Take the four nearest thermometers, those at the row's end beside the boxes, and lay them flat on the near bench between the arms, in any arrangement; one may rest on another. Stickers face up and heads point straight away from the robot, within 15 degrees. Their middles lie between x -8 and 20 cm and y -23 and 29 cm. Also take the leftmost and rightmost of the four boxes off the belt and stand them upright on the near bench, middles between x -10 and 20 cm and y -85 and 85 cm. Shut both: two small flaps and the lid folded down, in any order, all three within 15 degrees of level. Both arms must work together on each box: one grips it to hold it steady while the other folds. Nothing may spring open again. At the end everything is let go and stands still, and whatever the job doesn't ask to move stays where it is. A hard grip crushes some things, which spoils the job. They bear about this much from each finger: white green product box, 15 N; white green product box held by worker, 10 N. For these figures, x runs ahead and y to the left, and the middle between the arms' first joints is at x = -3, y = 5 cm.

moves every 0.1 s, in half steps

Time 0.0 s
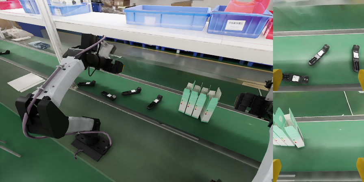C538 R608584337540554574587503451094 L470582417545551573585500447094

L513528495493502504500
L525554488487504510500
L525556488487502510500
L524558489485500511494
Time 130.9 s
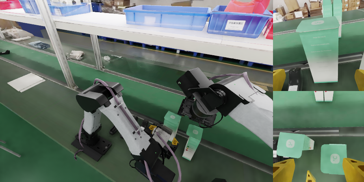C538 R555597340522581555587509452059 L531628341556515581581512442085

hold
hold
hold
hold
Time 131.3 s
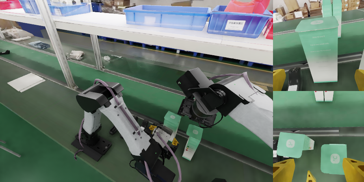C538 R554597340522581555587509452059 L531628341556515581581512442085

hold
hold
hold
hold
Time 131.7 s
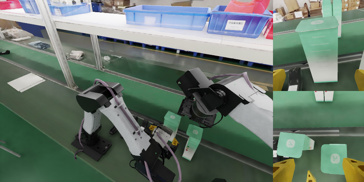C538 R554597340522581555587509452059 L531628341556515581581513442085

hold
hold
hold
hold
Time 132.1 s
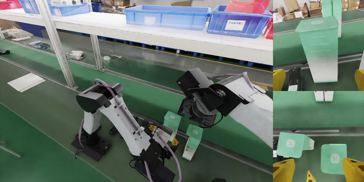C538 R554597340522581555587509452059 L531628341556515581581513442085

done
